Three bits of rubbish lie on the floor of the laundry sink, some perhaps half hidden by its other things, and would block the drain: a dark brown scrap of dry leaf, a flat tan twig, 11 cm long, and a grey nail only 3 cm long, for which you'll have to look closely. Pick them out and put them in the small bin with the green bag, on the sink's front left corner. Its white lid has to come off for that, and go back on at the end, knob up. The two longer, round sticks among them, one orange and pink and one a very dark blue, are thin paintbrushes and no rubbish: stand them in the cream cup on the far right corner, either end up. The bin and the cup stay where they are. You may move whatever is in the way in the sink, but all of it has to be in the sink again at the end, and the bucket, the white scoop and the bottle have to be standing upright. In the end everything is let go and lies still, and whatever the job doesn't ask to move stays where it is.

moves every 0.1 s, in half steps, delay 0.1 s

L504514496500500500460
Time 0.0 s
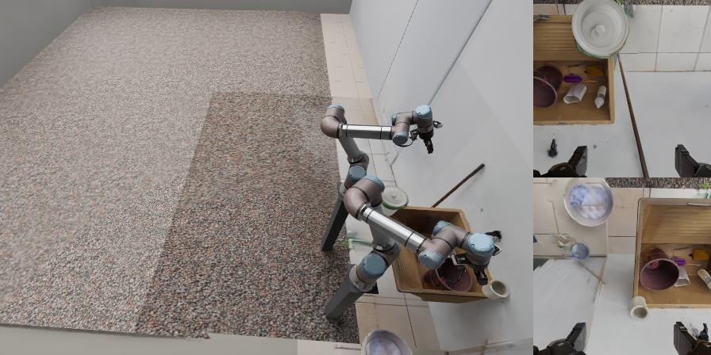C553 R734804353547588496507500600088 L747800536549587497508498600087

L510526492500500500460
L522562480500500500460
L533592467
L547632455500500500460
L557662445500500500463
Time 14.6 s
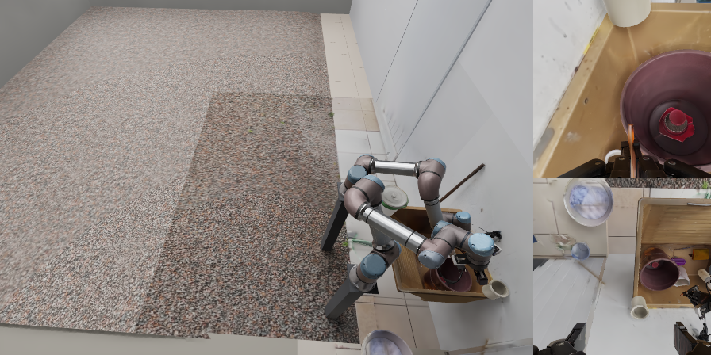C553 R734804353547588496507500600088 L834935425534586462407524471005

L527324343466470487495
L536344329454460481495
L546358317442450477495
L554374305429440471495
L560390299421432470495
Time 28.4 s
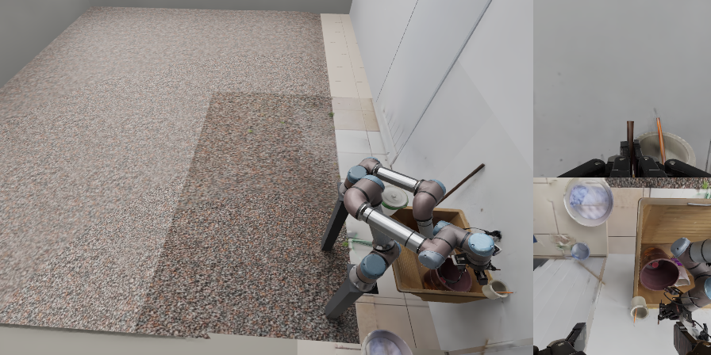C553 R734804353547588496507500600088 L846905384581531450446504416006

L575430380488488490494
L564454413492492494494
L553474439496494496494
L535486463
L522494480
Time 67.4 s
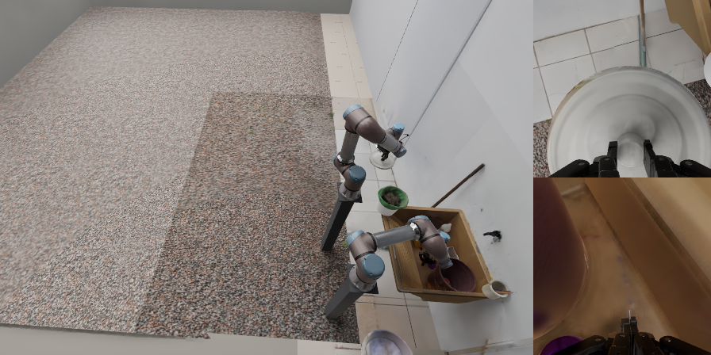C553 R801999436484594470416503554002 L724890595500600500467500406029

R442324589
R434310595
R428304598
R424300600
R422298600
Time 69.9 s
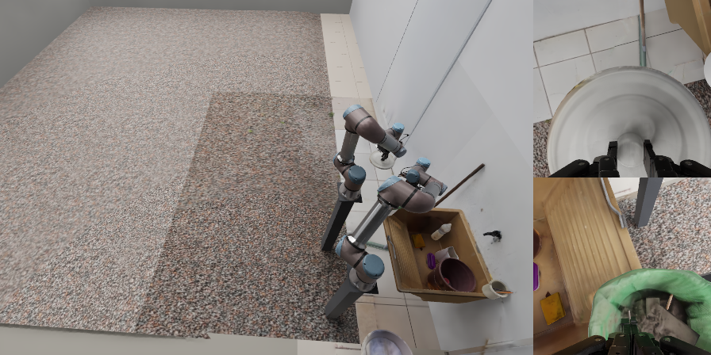C553 R736899514494599485407500538002 L724890595500600500467500406029

R451588541512488498498
R471596525506492498498
R482586512
R490570506
R494548502
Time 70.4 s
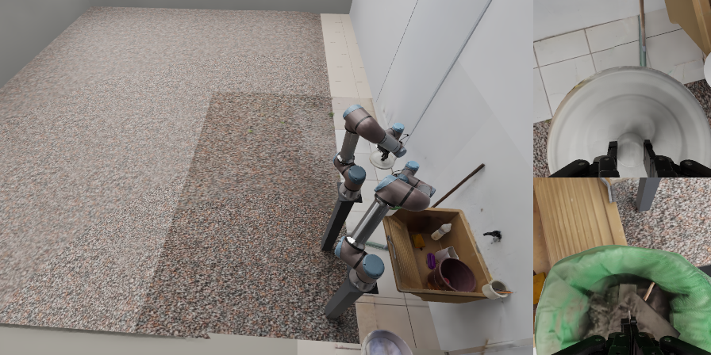C553 R731912519497599489405500533002 L724890595500600500467500406029

R496530500
R496516500
R496508500
R498504500
hold
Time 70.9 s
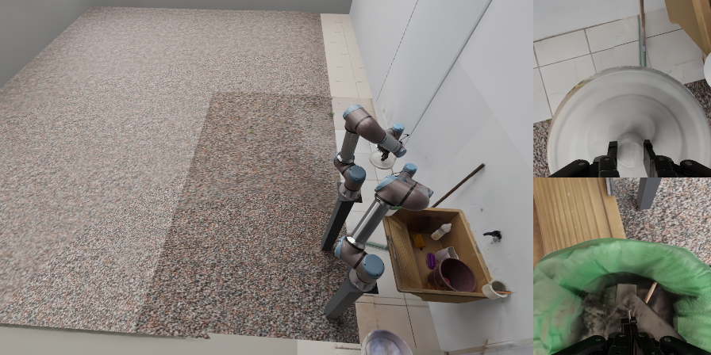C553 R730916519497599489405500532002 L724890595500600500467500406029

hold
hold
hold
R500496500500500502518
R500496500500502500518
R500496500502500500518
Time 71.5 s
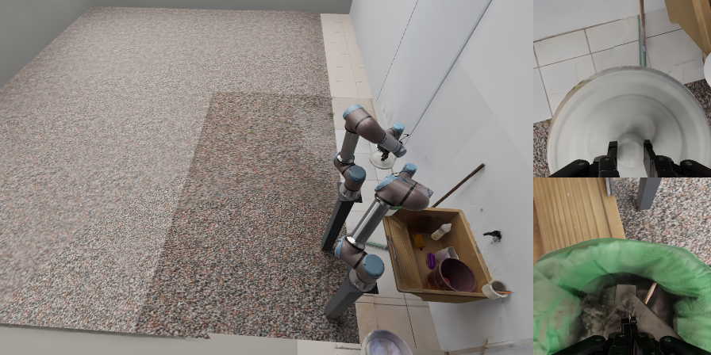C553 R730916519496599489405500532002 L724890595500600500467500406029

R502496502502500500518
R502484502502500500508
R502474500
R502446500
R502420498
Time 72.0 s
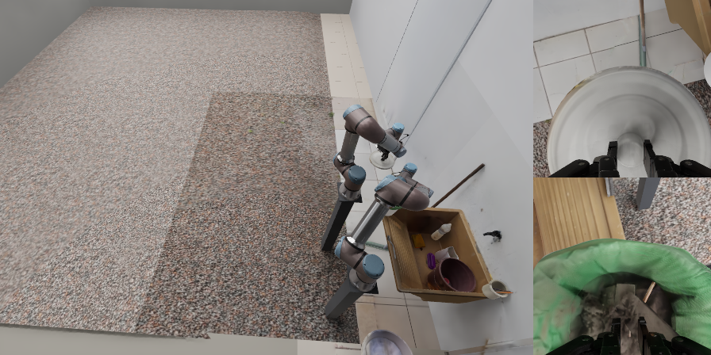C553 R730914519496599490405500532020 L724890595500600500467500406029

R520402488
R538394477
R575408452
R607426432
R640450409500500500518
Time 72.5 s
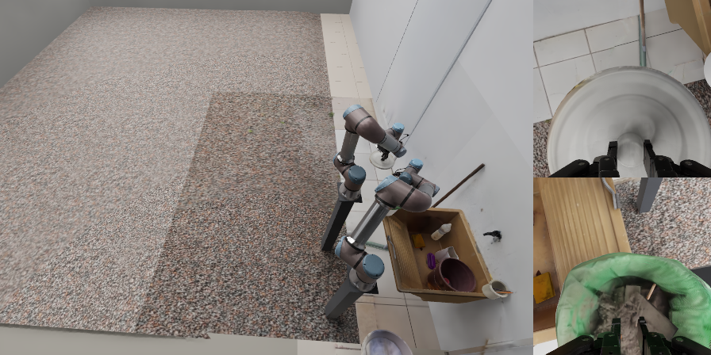C553 R738899515496599490405499532020 L724890595500600500467500406029

R664470395500500500518
R670504390500498500518
R668532390500496500518
R650582401500494500508
R636620411500490500500
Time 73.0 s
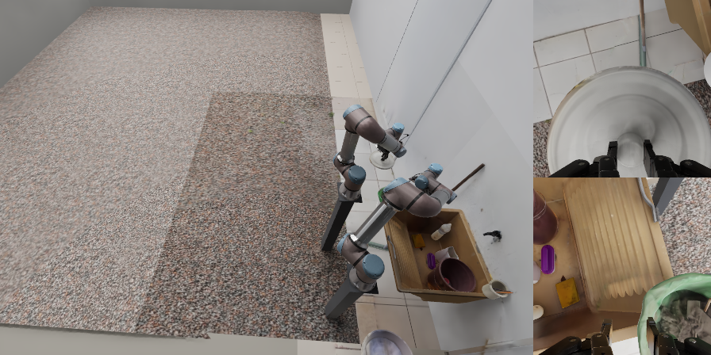C553 R760899501496599490405499531038 L724890595500600500467500406029

R618654421500488500500
R606680428502486500500
R601696432502484500500
R595704434502484500500
R593710434502484500500
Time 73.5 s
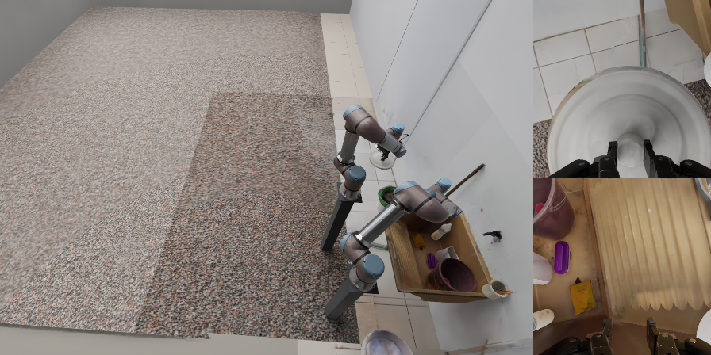C553 R777923490497600491403499525038 L724890595500600500467500406029

R593710436502484498500
R591712436502484498500
R591712436502484498500
R591712436502484500500
R591712436502482500500
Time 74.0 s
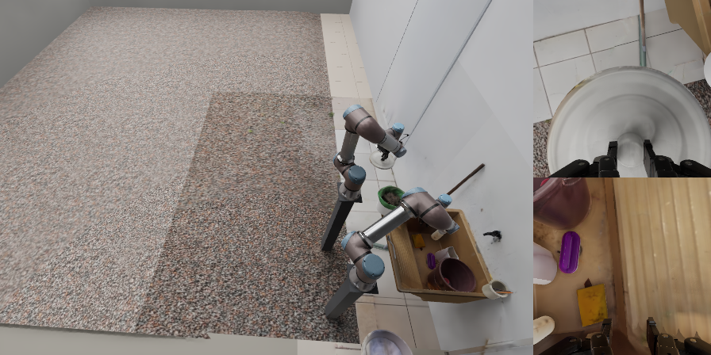C553 R792957480498600493401499516038 L724890595500600500467500406029

R591714436502482500500
R589714436502482500500
R589714440502480500500
R587714444502476500500
R579706454504474500500
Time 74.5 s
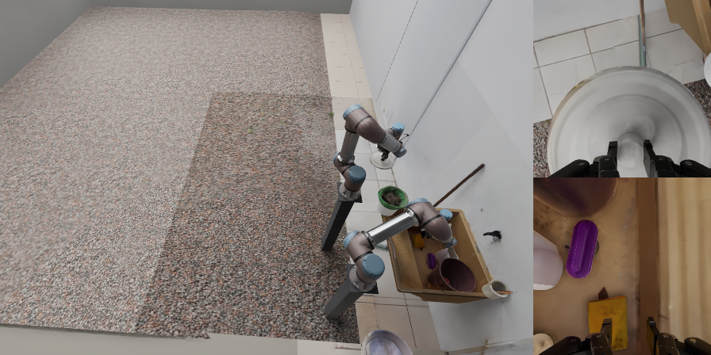C553 R805985472499600494400499507038 L724890595500600500467500406029

R571698462504472500500
R553672473504476500500
R540650481502480500500
R522614488502488500500
R512586492500492500500
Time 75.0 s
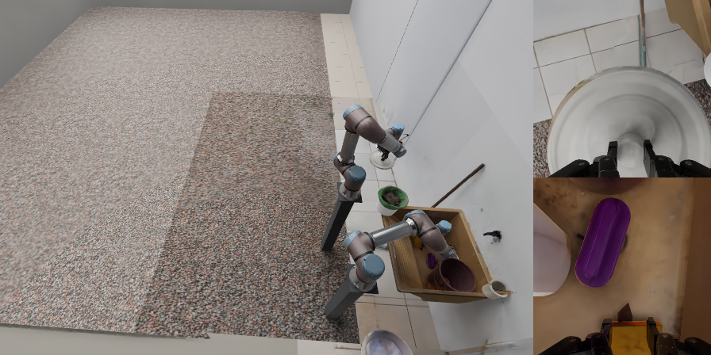C553 R815999467500600495400500495038 L724890595500600500467500406029

R504556494
R500536496
R498522496
R496514498
R496508498
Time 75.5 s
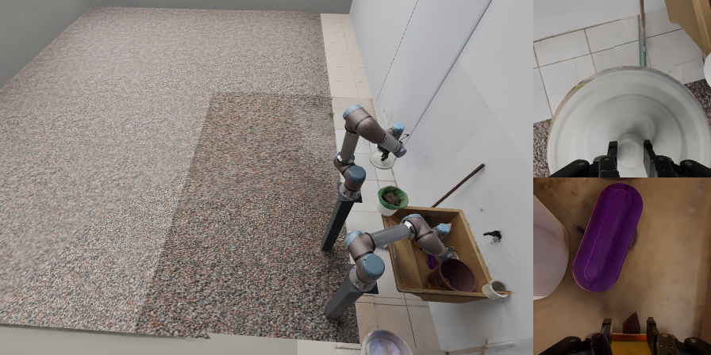C553 R816999467500600496400500493038 L724890595500600500467500406029

R496506498
R496506498
R496504498
hold
hold
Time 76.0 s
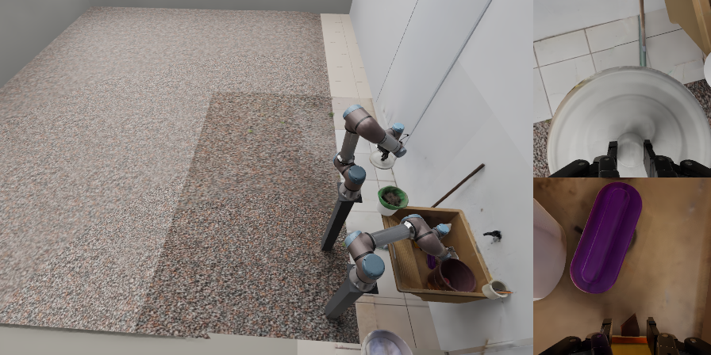C553 R815999467500600495400500493038 L724890595500600500467500406029

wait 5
R504498502
R502506504
R500514506
R498524506
R492536506
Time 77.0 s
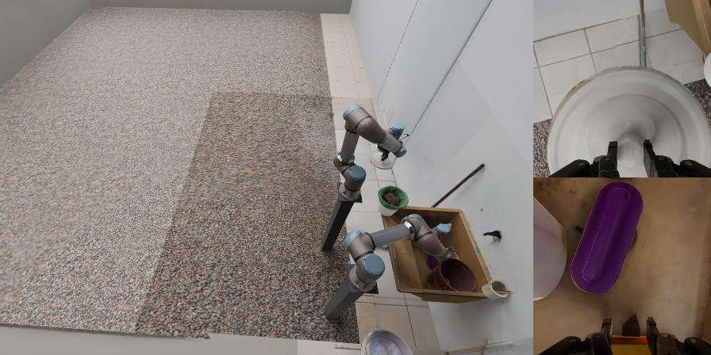C553 R815999467500600495400500493038 L724890595500600500467500406029

R494534508
R494530508
R494522510
R496516512
R496512510
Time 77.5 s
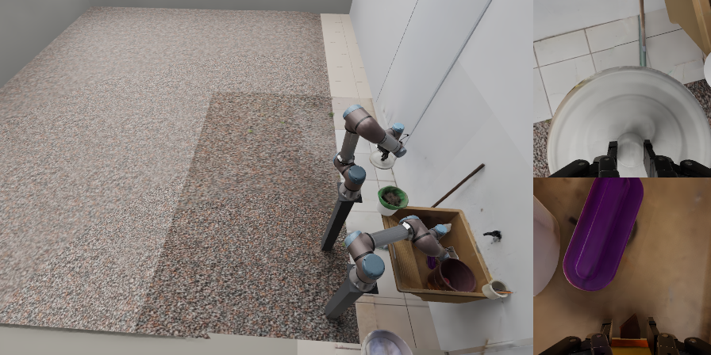C553 R815999468500600495400500493038 L724890595500600500467500406029

R496510506
R496508504
R496506502
R496504500
R498504500
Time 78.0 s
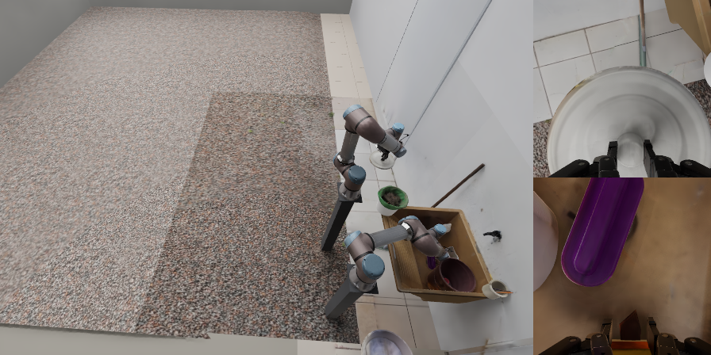C553 R814999469500600495400500493038 L724890595500600500467500406029

hold
hold
hold
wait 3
R500498500500500500462
R500498500500500500462
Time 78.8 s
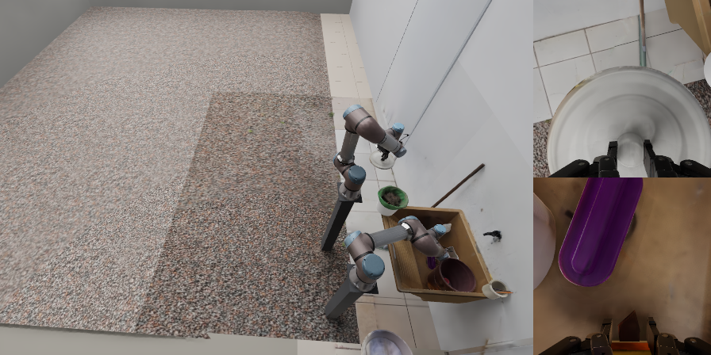C553 R814999469500600495400500493038 L724890595500600500467500406029

R500498500500500500462
hold
R500500500500500500473
R498500500500500500478
R500500500500500500478
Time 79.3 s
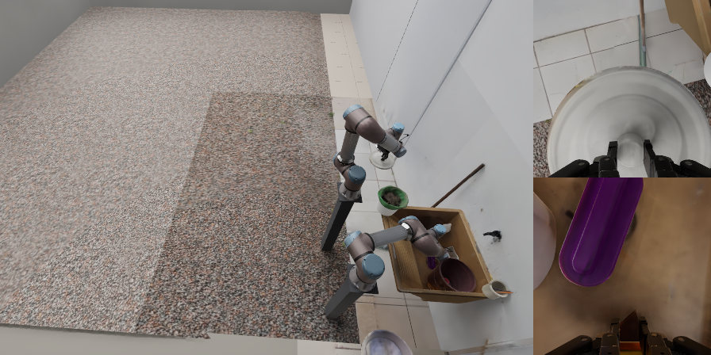C553 R814999469500600495400500493022 L724890595500600500467500406029

R500498498498500500478
R500498498496500500490
R500496496490500500490
R500494496484500498490
R500492490478500498490
R498494486476500499490
R498494478478500498490
R497494470480500498490
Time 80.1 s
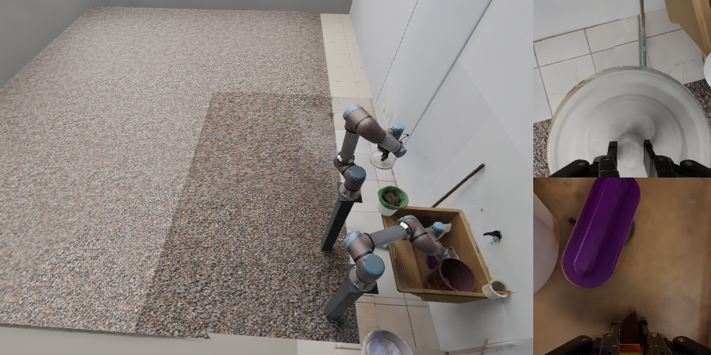C553 R814999467501599485400499493022 L724890595500600500467500406029

R497488466484500498490
R497482462488500498490
R491454466492500498490
R487428472
R470390479
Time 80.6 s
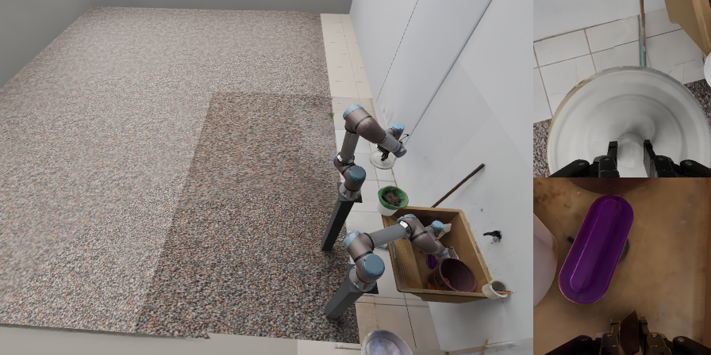C553 R813999463501598479400499493022 L724890595500600500467500406029

R454360487
R436330495
R420310500
R408298506
R402292506
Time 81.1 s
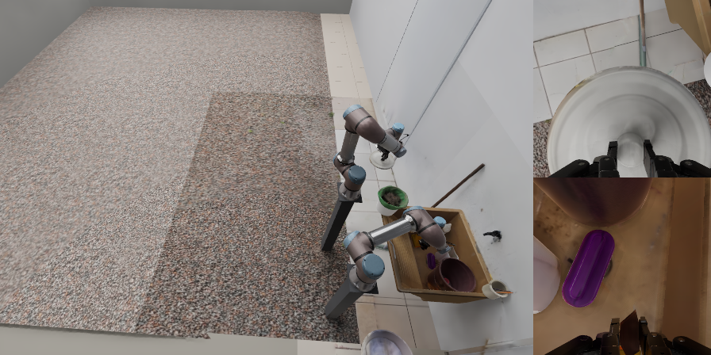C553 R803993462501598478400500493022 L724890595500600500467500406029

R398290506
R398288506
R396288508
R396288508
R396290514
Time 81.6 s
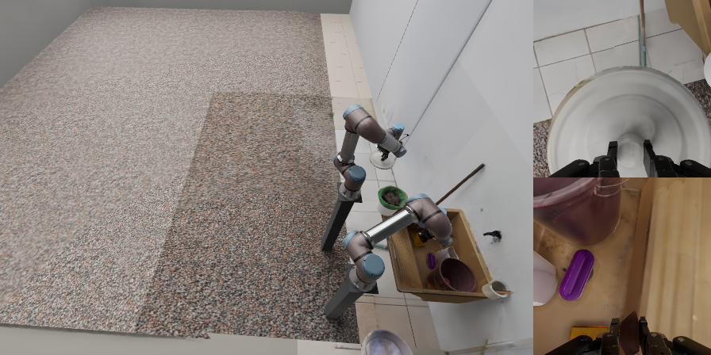C553 R788962463501598478400500493022 L724890595500600500467500406029

R396292518
R397296536
R397300550
R397306570
R400310586
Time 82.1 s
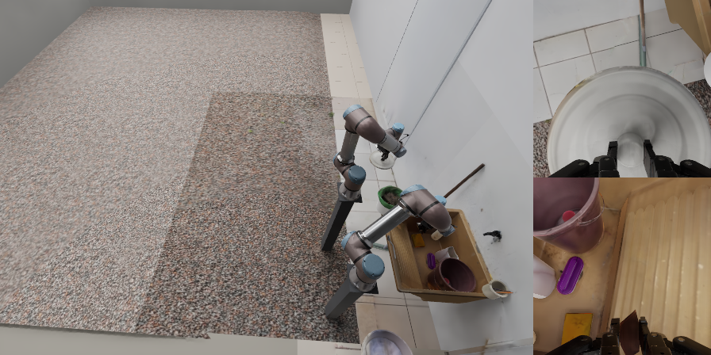C553 R772932469501598478400500493022 L724890595500600500467500406029

R400314596
R400314604
R398326612
R398334618502500500490
R391366630506500500490
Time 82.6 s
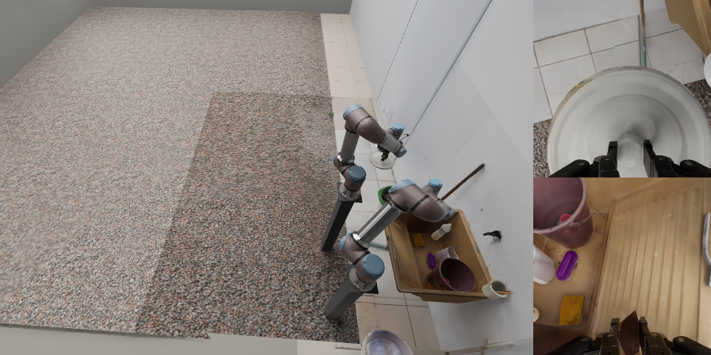C553 R759908483501598478400500493022 L724890595500600500467500406029

R383396641510500500490
R375438653516500502490
R369472661520500502490
R379506653520500502490
R389532640518500502490
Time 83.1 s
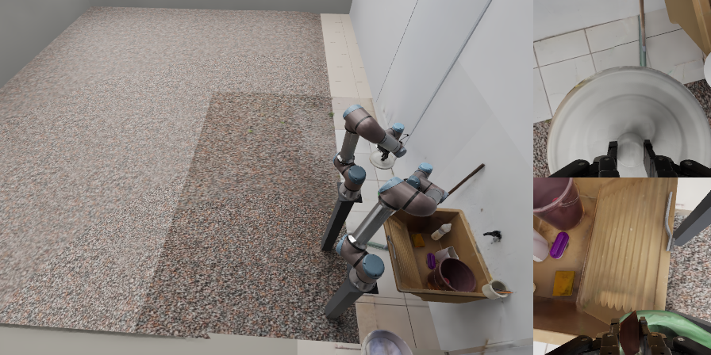C553 R741897505501599485400500493022 L724890595500600500467500406029

R416562608514500500490
R440586577510500500490
R463596549506500500490
R479602526
R488588514
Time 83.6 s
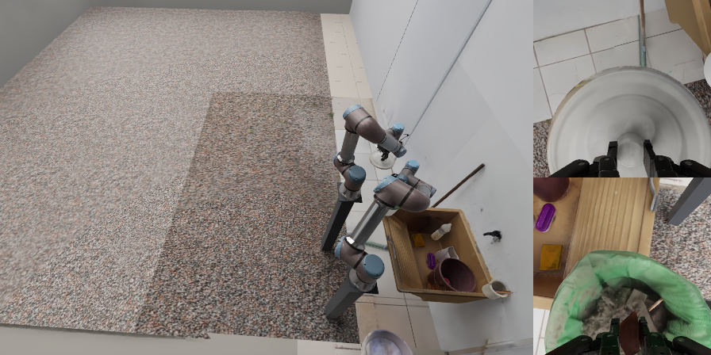C553 R730909518500600491400500493022 L724890595500600500467500406029

R494572506
R498548502
R500530502
R500516500
R500508500
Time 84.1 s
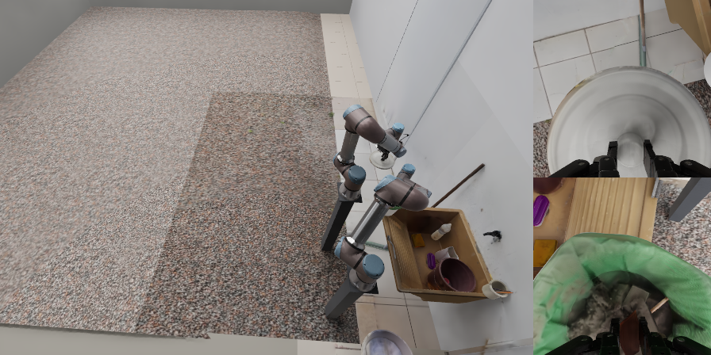C553 R730916519500600491400500493022 L724890595500600500467500406029

R500504500
hold
hold
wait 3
R500500500500500500516
R500500500500500500516
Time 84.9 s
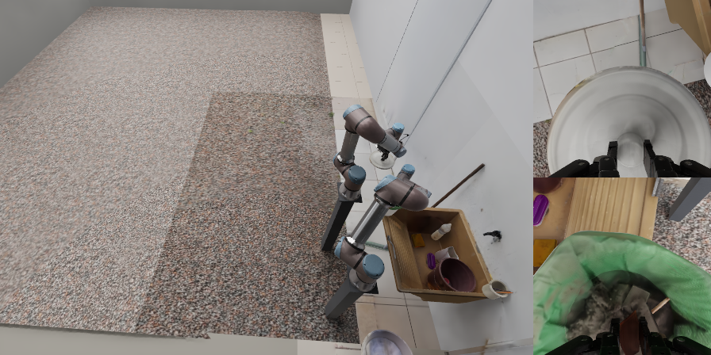C553 R730916519500600491400500493022 L724890595500600500467500406029

R500500500500500500516
R500500500500500500516
R500500500500500500514
hold
R500486500
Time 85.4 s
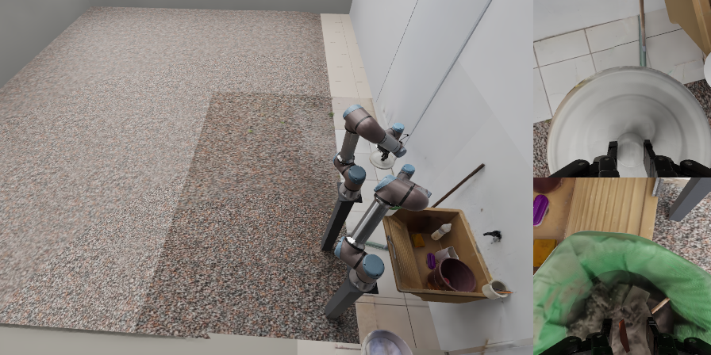C553 R730916519500600491400500493038 L724890595500600500467500406029

R500472500
R500440498
R502410498
R512394478 L500500498
R517386458 L500500496
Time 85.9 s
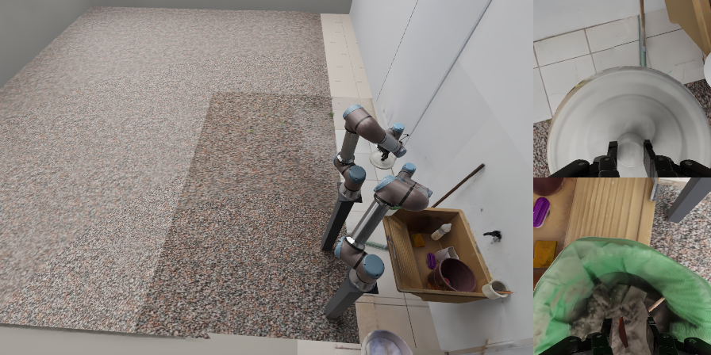C553 R729910518500600491400499493038 L724890595500600500467500406029

R534398413 L501500472
R545414377 L503502450
R557434339 L506504406
R566448313 L509506370
R570458296 L510508334
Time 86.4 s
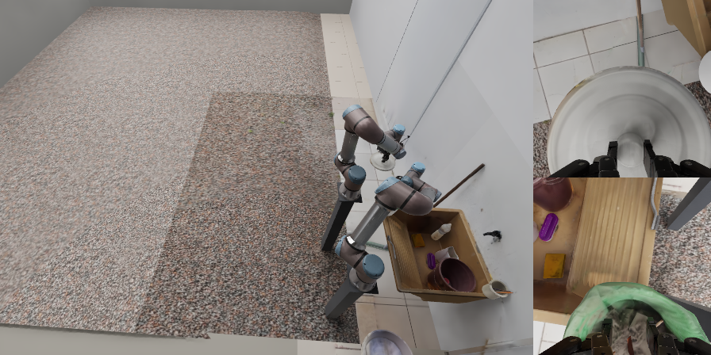C553 R737896499500600491400499493038 L725891585500600500467500406029

R574464288 L512510308
R573468284 L512512292
R575470280 L511512284
R575470280 L511512280
R575470280 L511512278
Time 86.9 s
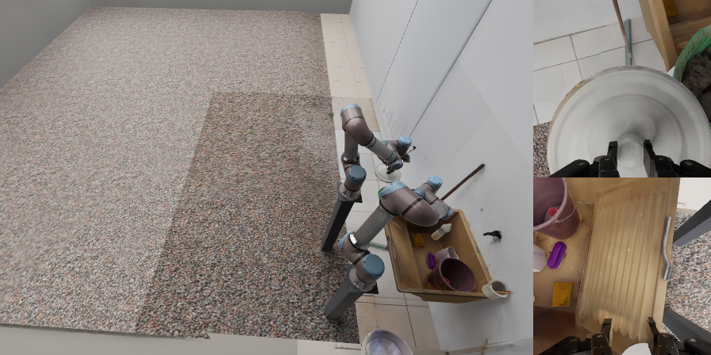C553 R747892470500600491400499493038 L727892557500600500467500406029

R575470280 L512516290
R575470278 L510522302
R570472292 L506532334
R564472307 L505540364
R551478345 L502546404
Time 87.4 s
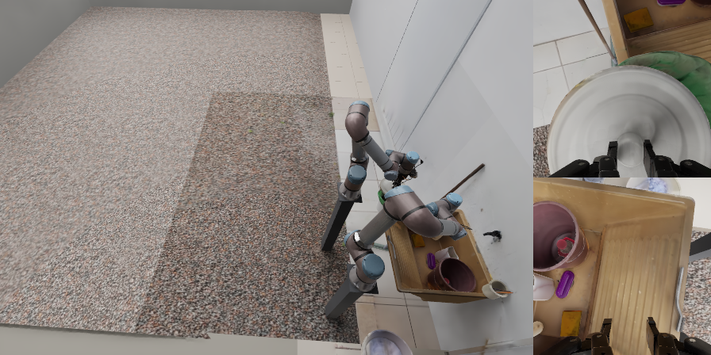C553 R758888438500600491400499493038 L729895528500600500467500406029

R539482377 L499548436
R526488419 L499542462
R517490452 L498534480
R509494474 L500524490
R506494486 L500516496
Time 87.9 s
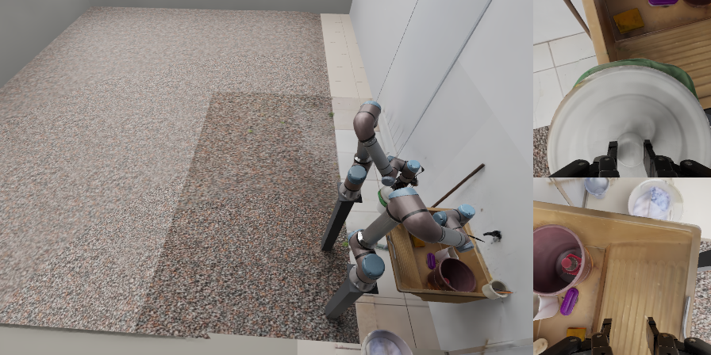C553 R763886424500600491400499493038 L729901520500600500467500406029

R504496492 L500510498
R502496496 L500506500
R500498498 L500504500
R500498498
hold
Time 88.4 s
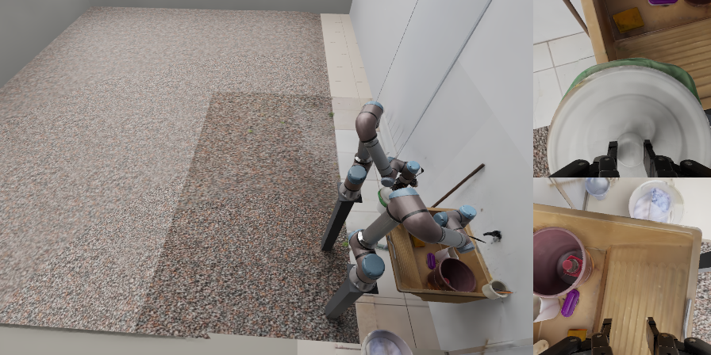C553 R763886423500600491400500493038 L729903520500600500467500406029

hold
hold
hold
L500500500500500500526
L500500500500500500526
L500500500500500500526
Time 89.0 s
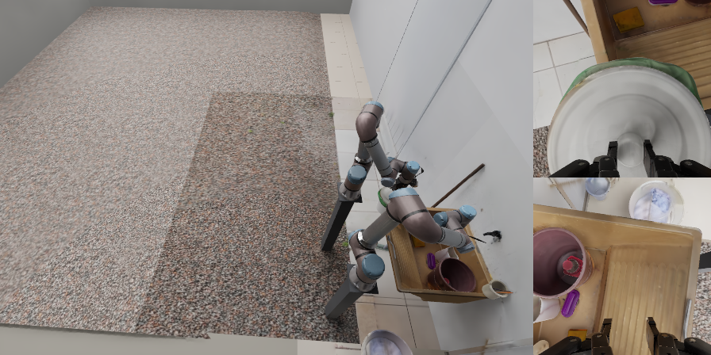C553 R763885423500600491400500493038 L729903520500600500467500406031

L500500500500500500526
L500498500500500500521
hold
L500486500
L500472500
